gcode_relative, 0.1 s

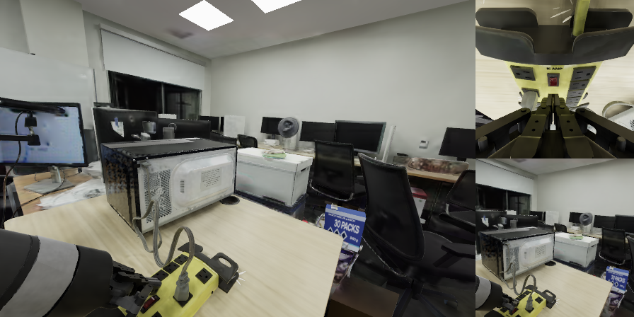R 346 -271 78, 71 3 -71, -5 100 0, 1. Camera 223 -531 376, 80 56 -22, 59 -81 6

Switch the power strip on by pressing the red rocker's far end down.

G91 G1 X0.2 Y-0.2 Z-0.7 A0.0 B0.0 C0.0 S0.2
